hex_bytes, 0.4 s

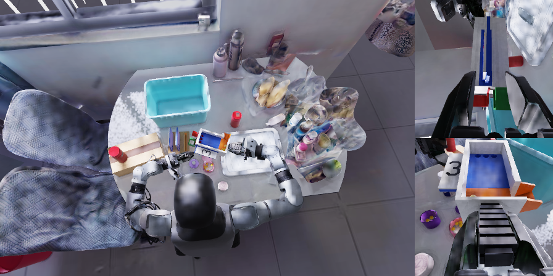R 99 895 318, -91 31 25, 27 1 96, 22. L -72 890 283, 92 12 37, -14 99 2, 32. Camera 1068, -1 93 37, 100 1 0

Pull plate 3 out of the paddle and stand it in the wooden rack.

800800800800800800FFF7F57E690E80A808800AFE
